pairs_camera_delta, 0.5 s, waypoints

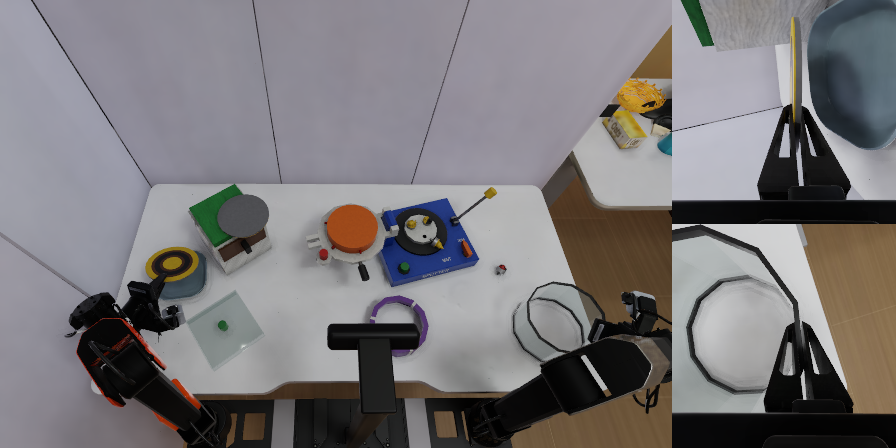R 591 224 855, 17 -11 98, 95 27 -13, 6. L -412 129 918, 20 -59 78, -9 78 62, 5. Camera 943, 2 -53 -85

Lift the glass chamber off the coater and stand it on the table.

R: position x=+1 y=+6 z=+10 rotation rx=-0.5 ry=+0.8 rz=-0.7 grip=-6 | L: position x=+0 y=+0 z=+0 rotation rx=+0.0 ry=+0.3 rz=+0.0 grip=-5
